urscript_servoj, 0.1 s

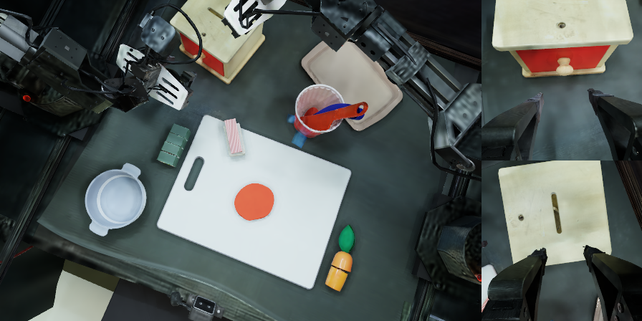R joints -22 43 -48 0 65 0, 237 138 164, 18 46 -87, 93 -37 0, 36. L joints -7 -13 57 59 55 -121, 121 227 92, 69 -18 -70, -26 -96 -1, 49. Camera -100 15 697, 14 4 -99, 37 -93 1
servoj([-0.3917, 0.7424, -0.8386, 0.0025, 1.1353, 0.0077]) # right
rq_move(104) # right
servoj([-0.1208, -0.2191, 0.9873, 1.0239, 0.9619, -2.1195]) # left
rq_move(52) # left

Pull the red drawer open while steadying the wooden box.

servoj([-0.3917, 0.7484, -0.8382, 0.0035, 1.1349, 0.0063]) # right
rq_move(107) # right
servoj([-0.1154, -0.2183, 0.9870, 1.0289, 0.9586, -2.1205]) # left
rq_move(54) # left
